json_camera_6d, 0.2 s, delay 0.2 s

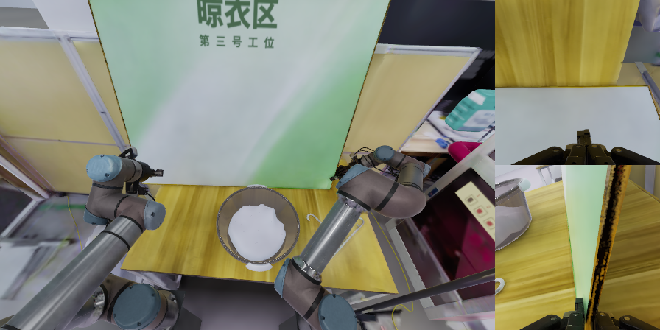R 496 77 1135, -80 46 40, 13 -50 85, 9. L -394 36 833, 1 9 100, -100 -5 1, 0. Camera 942, 2 -69 -72
{"right": {"position": [0.496, 0.077, 1.135], "rotation": [-0.592, -0.732, -0.337, 0.134, -0.502, 0.855], "gripper": 0.009}, "left": {"position": [-0.394, 0.036, 0.833], "rotation": [-0.049, 0.995, -0.088, -0.999, -0.048, 0.011], "gripper": 0.000}}

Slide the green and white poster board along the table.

{"right": {"position": [0.534, 0.081, 1.135], "rotation": [-0.593, -0.737, -0.326, 0.153, -0.500, 0.852], "gripper": 0.000}, "left": {"position": [-0.399, 0.040, 0.867], "rotation": [-0.047, 0.998, -0.036, -0.999, -0.046, 0.013], "gripper": 0.000}}
